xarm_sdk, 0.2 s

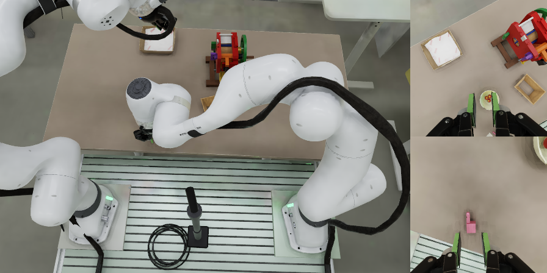R 217 169 33, -1 0 -100, 43 -90 0, 33. L 470 128 332, 33 -20 -92, -41 -91 5, 28. Camera -204 -17 1076, 38 0 -92, 4 -100 1
right.set_servo_cartesian([216.9, 169.0, 33.3, -179.7, 0.5, 25.3])
right.set_gripper_position(322)
left.set_servo_cartesian([469.7, 128.2, 331.8, 176.8, -22.7, -22.7])
left.set_gripper_position(268)

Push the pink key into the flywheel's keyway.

right.set_servo_cartesian([217.0, 169.7, 25.8, -179.6, 0.3, 25.3])
left.set_servo_cartesian([469.5, 128.1, 331.8, 176.8, -22.7, -22.8])
left.set_gripper_position(261)
